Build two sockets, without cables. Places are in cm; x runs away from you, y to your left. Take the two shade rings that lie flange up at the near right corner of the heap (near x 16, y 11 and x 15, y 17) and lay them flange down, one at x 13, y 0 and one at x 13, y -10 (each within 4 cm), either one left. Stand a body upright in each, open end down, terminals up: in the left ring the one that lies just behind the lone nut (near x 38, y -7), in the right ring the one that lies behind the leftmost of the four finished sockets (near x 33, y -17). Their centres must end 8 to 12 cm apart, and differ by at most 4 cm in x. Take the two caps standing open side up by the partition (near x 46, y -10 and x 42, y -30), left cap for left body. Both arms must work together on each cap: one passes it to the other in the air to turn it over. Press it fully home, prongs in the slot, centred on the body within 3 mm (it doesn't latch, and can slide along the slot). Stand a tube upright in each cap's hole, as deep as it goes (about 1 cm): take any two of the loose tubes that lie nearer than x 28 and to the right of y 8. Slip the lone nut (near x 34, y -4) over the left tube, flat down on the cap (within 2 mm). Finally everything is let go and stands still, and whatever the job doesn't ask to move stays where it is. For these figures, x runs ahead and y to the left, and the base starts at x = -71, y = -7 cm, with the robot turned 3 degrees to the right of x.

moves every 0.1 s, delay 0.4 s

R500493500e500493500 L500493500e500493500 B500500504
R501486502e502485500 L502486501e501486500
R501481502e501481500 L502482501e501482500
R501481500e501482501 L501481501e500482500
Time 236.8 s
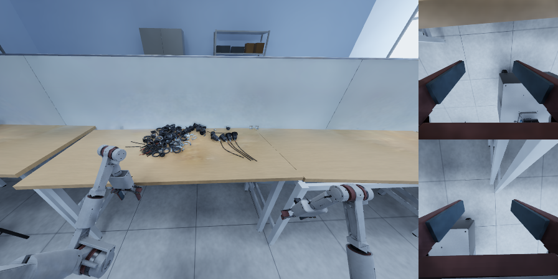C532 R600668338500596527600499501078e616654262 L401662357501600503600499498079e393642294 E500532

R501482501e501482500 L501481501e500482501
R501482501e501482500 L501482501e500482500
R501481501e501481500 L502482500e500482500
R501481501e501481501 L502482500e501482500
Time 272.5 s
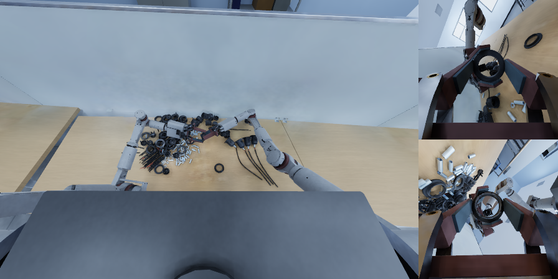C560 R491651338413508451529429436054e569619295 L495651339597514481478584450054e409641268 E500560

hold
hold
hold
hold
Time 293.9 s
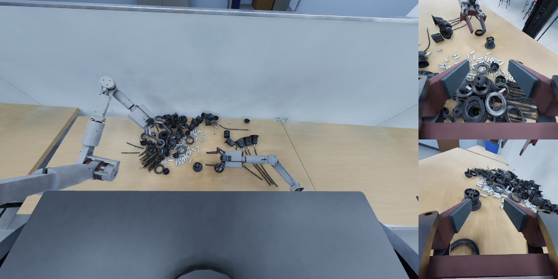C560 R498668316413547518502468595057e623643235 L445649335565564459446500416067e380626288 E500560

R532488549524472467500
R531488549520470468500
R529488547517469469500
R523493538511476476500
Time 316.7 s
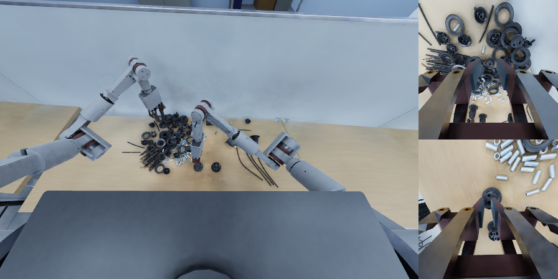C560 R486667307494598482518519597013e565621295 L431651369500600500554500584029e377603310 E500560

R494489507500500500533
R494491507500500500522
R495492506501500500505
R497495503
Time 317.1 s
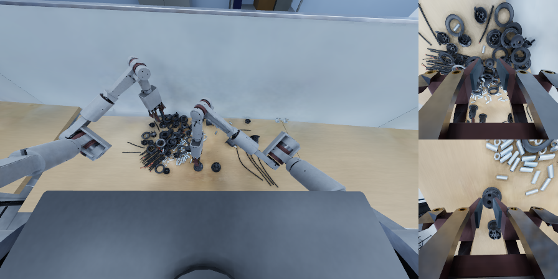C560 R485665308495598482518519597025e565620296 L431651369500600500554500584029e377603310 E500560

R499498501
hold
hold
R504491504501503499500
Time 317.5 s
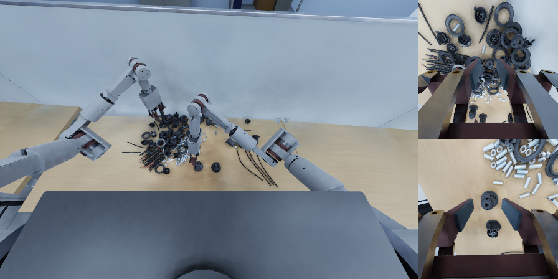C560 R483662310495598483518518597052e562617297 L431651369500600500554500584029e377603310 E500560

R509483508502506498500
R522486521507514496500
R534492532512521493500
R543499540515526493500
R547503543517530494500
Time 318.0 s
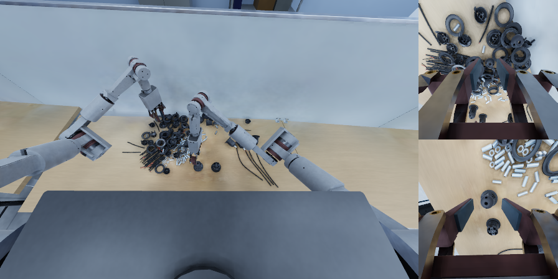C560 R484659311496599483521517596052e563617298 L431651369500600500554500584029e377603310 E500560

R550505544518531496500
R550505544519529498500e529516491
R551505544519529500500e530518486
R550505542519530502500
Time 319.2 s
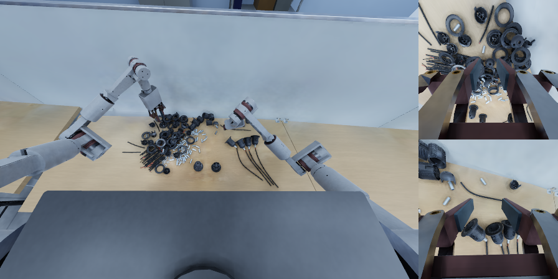C560 R541659364519583552597477501052e597629290 L431651369500600500554500584029e377603310 E500560

R517511513506506504500
R508509505
R502503502
hold
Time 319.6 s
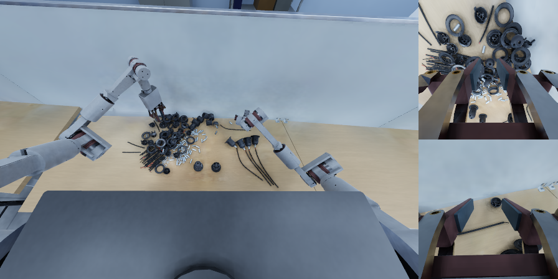C560 R558661380525568569595497468052e607634281 L431651369500600500554500584029e377603310 E500560

hold
hold
R499505502501501500484
R499509504501501500484
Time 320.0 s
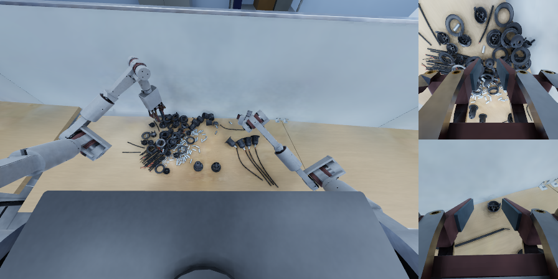C560 R561664383526567570594500465052e608635278 L431651369500600500554500584029e377603310 E500560

R502513505500501500476
R506515507500501500487
R504515507500501500492
R501513506
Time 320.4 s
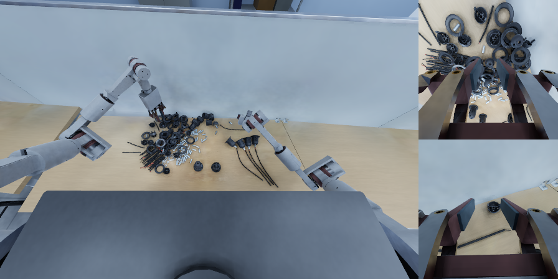C560 R562665384527566570593501464042e608635278 L431651369500600500554500584029e377603310 E500560

R502511505
R504510504
R502505503
R499501503
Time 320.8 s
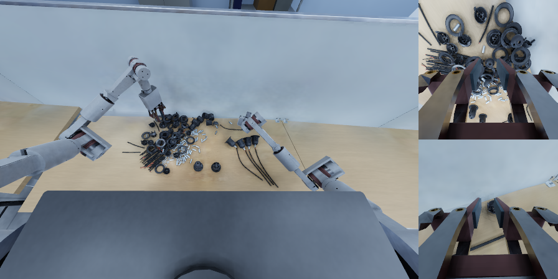C560 R563671387527566570593501463023e608636278 L431651369500600500554500584029e377603310 E500560

R499500502500500500477
R500500500500500500477
R500500500500500500487
hold
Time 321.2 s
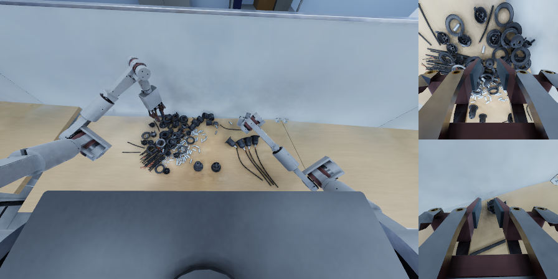C560 R564674388528566570593501463023e608636277 L431651369500600500554500584029e377603310 E500560

hold
hold
hold
hold
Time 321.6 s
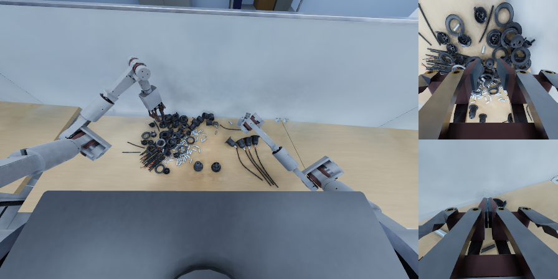C560 R563675388528566569593500463001e608636278 L431651369500600500554500584029e377604309 E500560

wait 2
R500491498 L518496496502507491507
R500484496 L535492493504514482507
R493477493498500506500 L549489489507519475516
R490474490497500512500 L558486487510522471512
R482474487494501523500 L560486486513522469517
R474478483490502531500 L561486486515521469511e506540462
R472478481486503535500 L561487484518519470508e514544457
R470478480483504536500 L564485485520517469500
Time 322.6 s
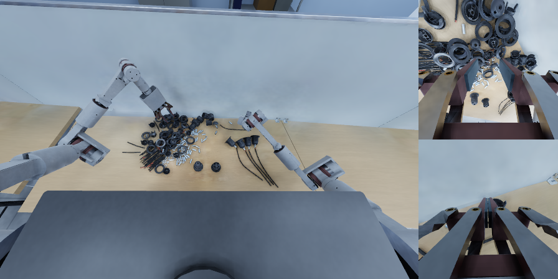C560 R561668386523569568593505463001e608635278 L449646366530595505569475568041e375610304 E500560

R470478481480505535500e477501503 L561487484521514470500
R468479480478505533500e472499506 L560487485522512471500
R467478480475506532500 L550492487518508478500
R467477480473505530500 L540496490513504484500
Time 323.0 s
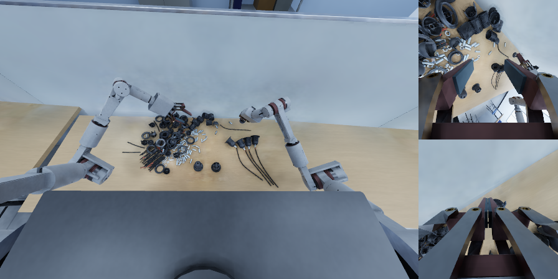C560 R550658378490583554581539456001e607635278 L475639361571570510564430532055e377625288 E500560

R467476480471504528500 L525499493507503492500e522511485
R467476480469503526500 L513502496e515505494
R468477481469501523500 L505500500
R470478482469500520500
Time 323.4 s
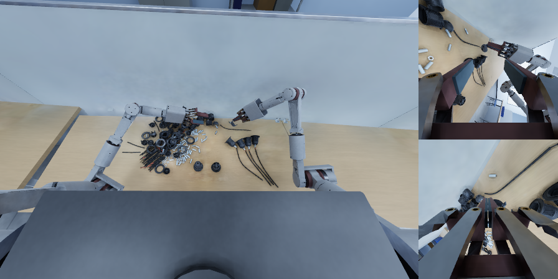C560 R536651368451583526554552433001e597634281 L499634355593535513536407498055e386637273 E500560

R478483487477499513500
R486488492486499508500
R493494496493499504500
R498499499
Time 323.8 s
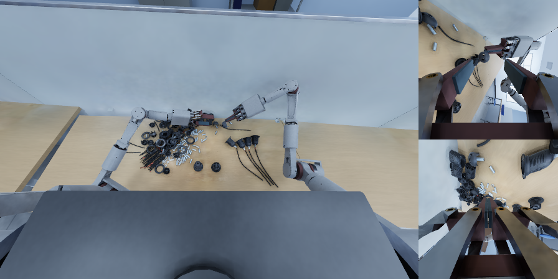C560 R523642359424565493535530411001e587630288 L504634353595530512531405494055e391640270 E500560

hold
hold
hold
L506500498500499499496
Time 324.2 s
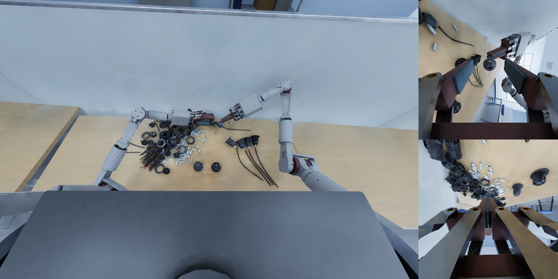C560 R518638356418554480533517407001e583626291 L504634353595530512531405494055e391640270 E500560

L512501495
L517504492501500500493
L519505493501500500495
L518505494
L516503496500500499500
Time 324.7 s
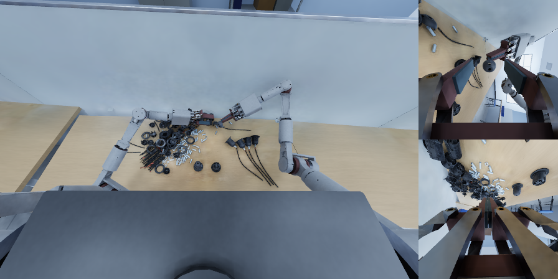C560 R518638356418554480533516407001e583626292 L505634354595529513530405494054e392640269 E500560

L512502499
L509501501
L505500501
L504500500
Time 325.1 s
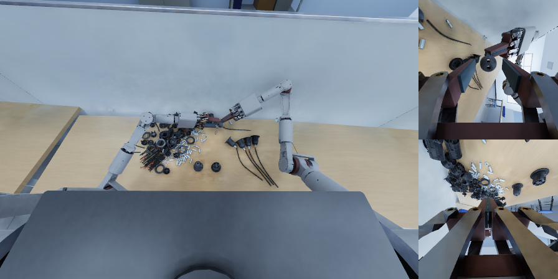C560 R518638356418554480533516407001e583626292 L512636351595529514530405493048e397641267 E500560

L502500500500500500460
L501500500500500500460
L500500500500500500463
L500500500500500500466
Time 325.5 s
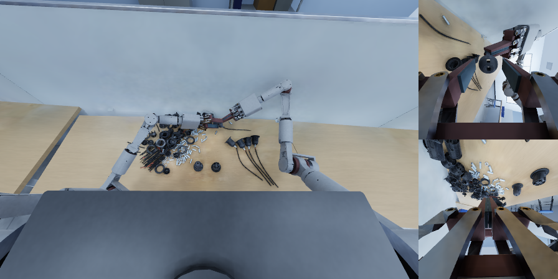C560 R518638356418554480533516407001e583626292 L516637351595529513530405494048e399642267 E500560

L500500500500500500466
L500499500500500500466
hold
hold
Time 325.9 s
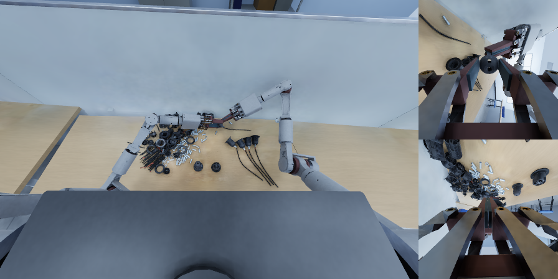C560 R518638356418554480533517407001e583626292 L516637351595529514530405493035e399642267 E500560

hold
hold
R500499500500500500530
R500500500500500500530
R500500500500500500524
R500499500500501500507
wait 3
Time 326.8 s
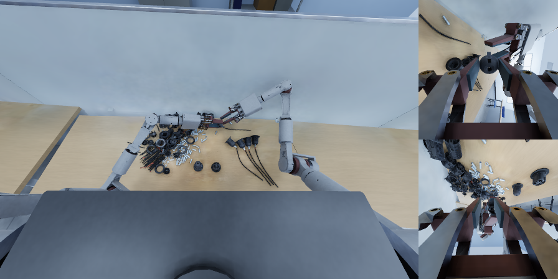C560 R518638356418554480533517407026e583626292 L516638351595529514530405493035e399642267 E500560

hold
hold
R509496502
R518491504
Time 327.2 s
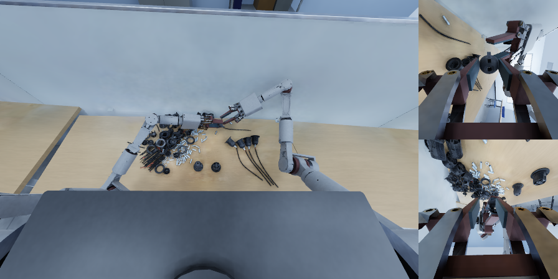C560 R518637356418554481533517407030e583626292 L516638351595529514530405493035e400642267 E500560

R530496502499503488500 L500503494493496504490
R538502500498506478500 L501506488485493508490
R545514495498512465500 L503506480480490511490
R550525491498517454500 L503508476476486513490
R549526489501518453500 L503507473476484513490
R547524489504519455500 L502507473477482513490
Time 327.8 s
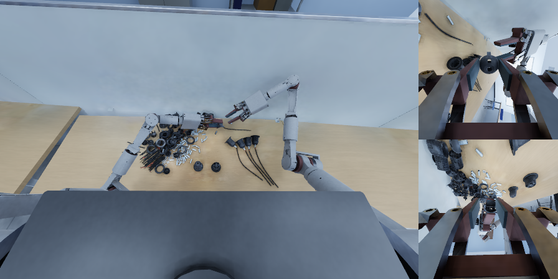C560 R527636356424562482531511406030e587625294 L516638350593534516534406502035e401642267 E500560

R534518492505514468500 L502507472478480513490
R521511495504509480500 L502507470479479513490e528496501
R511505497502505490500 L501507469480478512490e523495504
R502501499e496502498 L498508469482477513490
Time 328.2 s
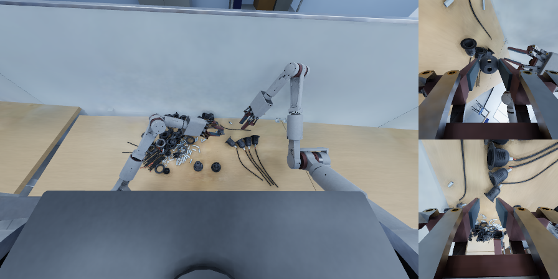C560 R548646353474596494507496400030e591624295 L516643340580558518546423544035e411643264 E500560

L498507469484475513490
L499507467485475512490e534493494
L498508466487475512490e528493495
L496508468489474513490
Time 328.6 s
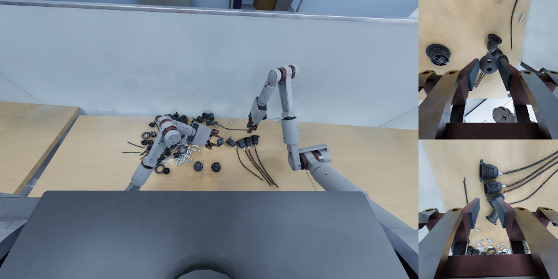C560 R556650351500600500495500400030e592625295 L515647328559578520537452579035e424642262 E500560

L498509475492480509490
L499511482495486506490
L498510491497493504490
L500507497
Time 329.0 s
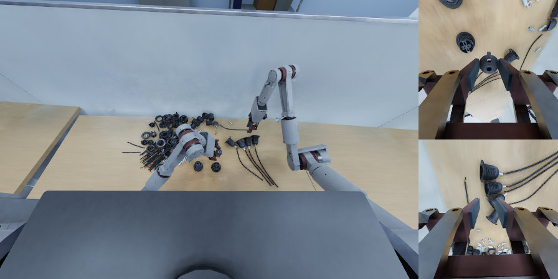C560 R556650351500600500494500400030e591625295 L512651315534592520508476597035e438639259 E500560

L499503500
hold
Le502500495
Le502500495
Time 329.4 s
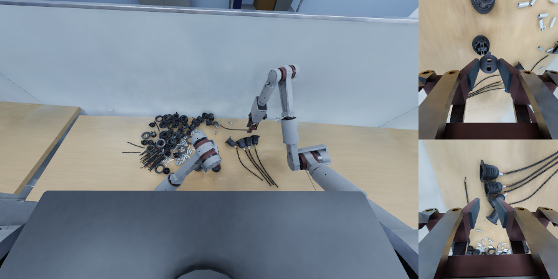C560 R556650351500600501494501400030e591625295 L512655308523596519492483598035e445638254 E500560

hold
hold
hold
L499508501501500500490
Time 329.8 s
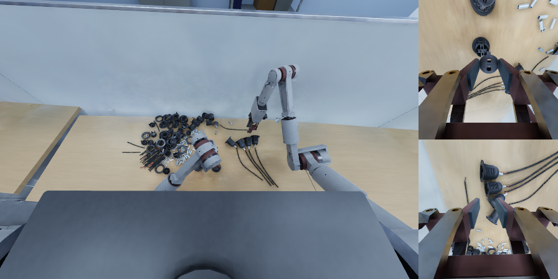C560 R556650351500600501494501400030e591625295 L511656308522596519493483598035e445639253 E500560

L498515502502500500490
L497520501502501501490
L497521502502502501490e493506481
L498518500e498505479
L500514496500500500490
L500507497
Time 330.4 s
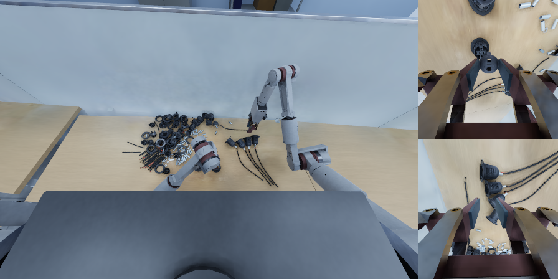C560 R556650351500600501494501400030e591625295 L511660309523595520492481598035e442640251 E500560

L501503497
Le504499493
Le503499494
hold
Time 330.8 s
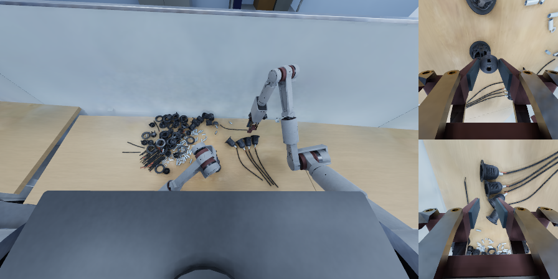C560 R556650351500600501494501400030e591625295 L511666309522595522495479598035e440642246 E500560

hold
hold
L500502499500501500509
L499504497
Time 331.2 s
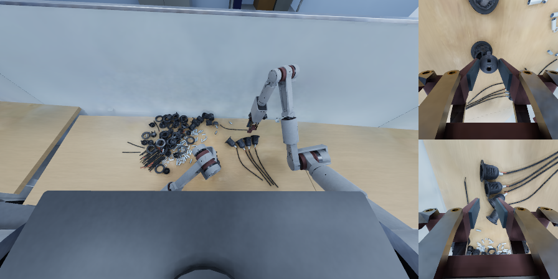C560 R556650351500600501494501400030e591625295 L511667308522595522495479598035e441642244 E500560

L499504497
L500504497
L501503497
L501502497e503500491
L500501497e503500491
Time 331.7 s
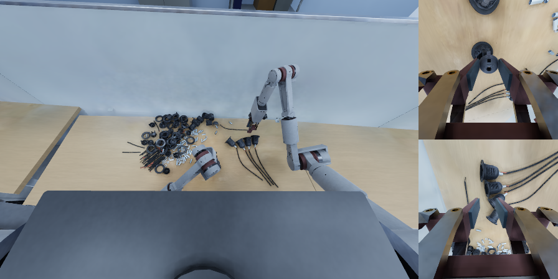C560 R556650351500600501494501400030e591625295 L511668307522595522495479598035e440642244 E500560

L500501496
L500503498
L499505499
L499504499
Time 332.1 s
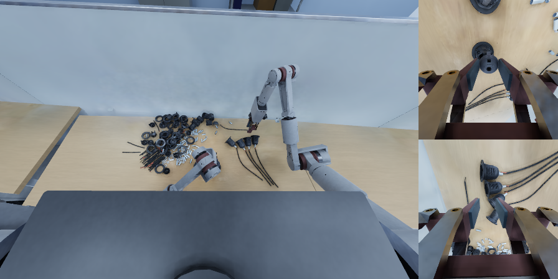C560 R556650351500600501494501400030e591625295 L511668307522595523495478597035e440642242 E500560

L499504499
L499503499
hold
hold
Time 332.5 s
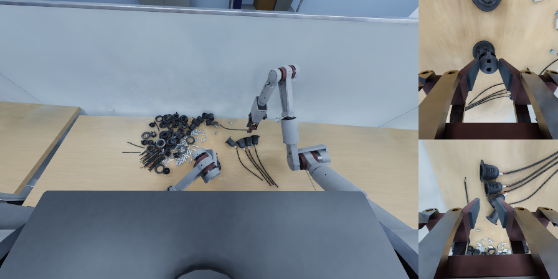C560 R556650351500600501494501400030e591625295 L512669307523594523495478597035e440642240 E500560

hold
hold
hold
L500496500500501500490
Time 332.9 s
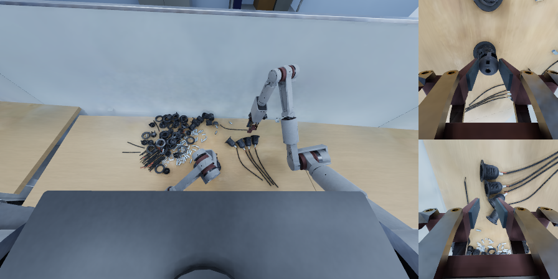C560 R556650351500600501494501400030e591625295 L511670306523595523495478597035e440643240 E500560

L500492499
L501488499
L502485500
L502482502499499499490
L502480504499498499490
L501480506499498499490
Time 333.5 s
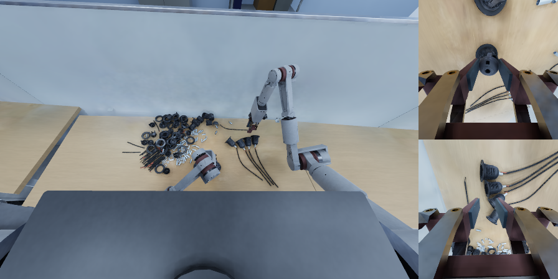C560 R556650351500600500494501400030e591625295 L510669305522595521496479598035e440642240 E500560

L501481507498498499490
L501485507
L500489506500499500490
L500494502
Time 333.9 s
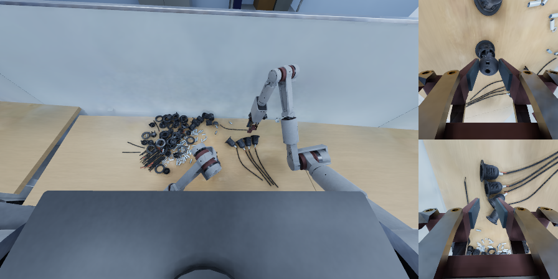C560 R556650351500600500494501400030e591625295 L511662306522595520494481598035e444641243 E500560

L501497502
hold
hold
hold
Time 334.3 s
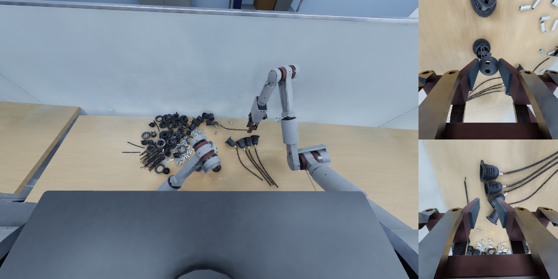C560 R556650351500600500494501400030e591625295 L511657308522596519492482598035e445639250 E500560

hold
L500508501501501498490
L500515501501503496490
L499520501501504496490
L500522503502505495490e482509484
L499519500501504497490e486507484
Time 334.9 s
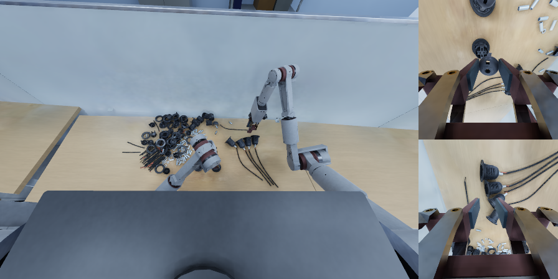C560 R556650351500600500494500400030e591625295 L511657309523595520492482598035e444639251 E500560

L498514497500502498490
L500508498
L499505498
hold
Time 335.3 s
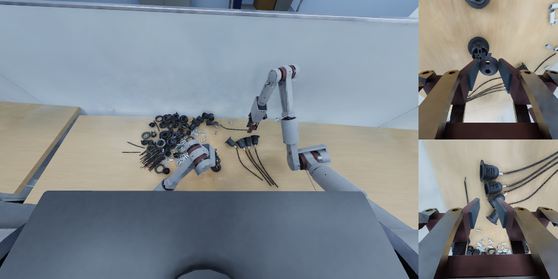C560 R556650351500600500494500400030e591625295 L511665309530593520497480598035e437643247 E500560

hold
hold
hold
L500502498500500500509
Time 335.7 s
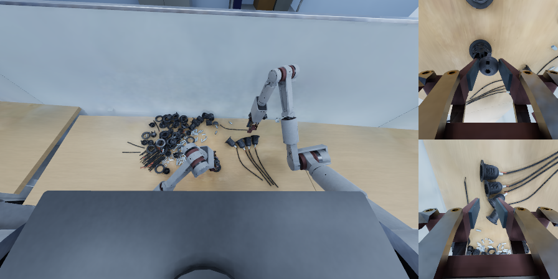C560 R556650351500600500494500400030e591625295 L511668309532593520498480598035e434644244 E500560

L501504496
L501504495
L501504495
L501503496
L500502497e505499493
L500501498e506499492
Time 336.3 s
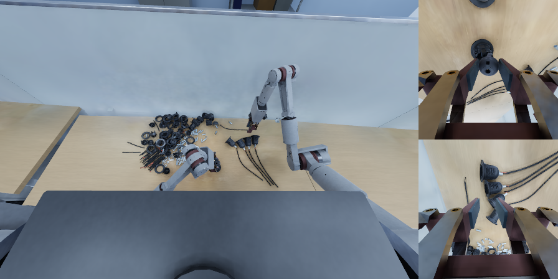C560 R556650351500600500494500400030e591625295 L511669308532593519498480598035e434644243 E500560

L501501497
L500503498
L498504499
L498504499
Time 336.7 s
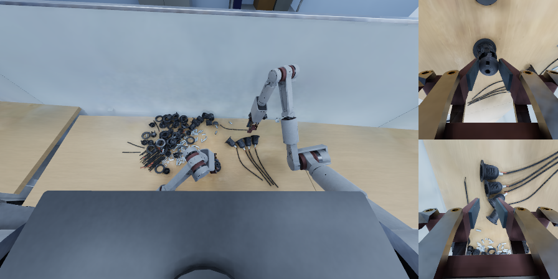C560 R556650351500600500494500400030e591625295 L512670306533592520498480598035e434645241 E500560

L499504500
L500502500
hold
hold
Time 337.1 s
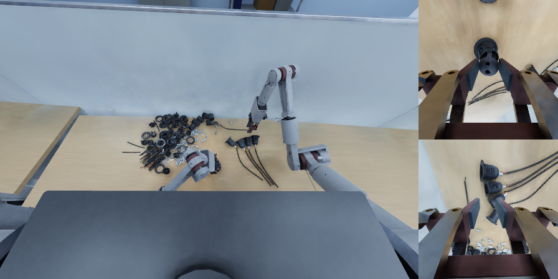C560 R556650351500600500494500400030e591625295 L512670306533592520498480598035e434645239 E500560

hold
L500500500499498500500
L499500500499496500500
L499500500499495500500
L499500499498495499500
L499500499498495499500
L499500500498495499500
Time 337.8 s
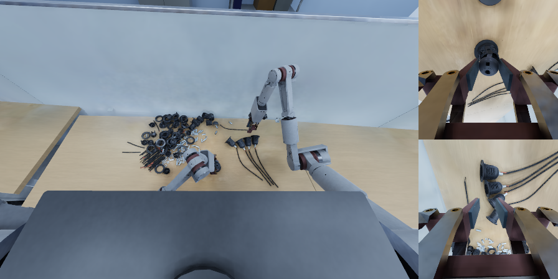C560 R556650351500600500494500400030e591625295 L512671306533592520497480598035e434645239 E500560

Le506498493
Le505499494
hold
hold
